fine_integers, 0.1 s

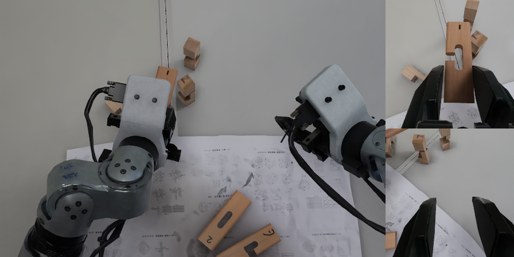R 342 -119 125, 52 57 -64, 73 -68 -1, 33. L 339 59 92, 77 -7 -63, -11 -99 -2, 28. Camera 117 -12 708, 31 3 -95, 10 -99 0
34174,-11855,12504,-23521,-10215,-10982,3325,33907,5885,9188,28057,-1645,13310,2794

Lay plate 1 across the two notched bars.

34171,-11850,12501,-23509,-10231,-10994,3448,34918,5618,9487,28037,-1274,13466,0
